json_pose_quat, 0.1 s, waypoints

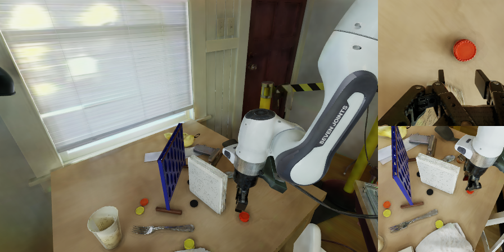R 501 72 57, 9 2 -100, -20 98 0, 45. Camera 429 522 601, 42 -78 -47, -89 -45 -7
{"arm": {"position": [0.501, 0.072, 0.057], "rotation": [0.048, -0.101, 0.994, 0.005], "gripper": 0.045}}

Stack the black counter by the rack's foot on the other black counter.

{"arm": {"position": [0.521, 0.031, 0.086], "rotation": [0.083, -0.253, 0.964, 0.023]}}
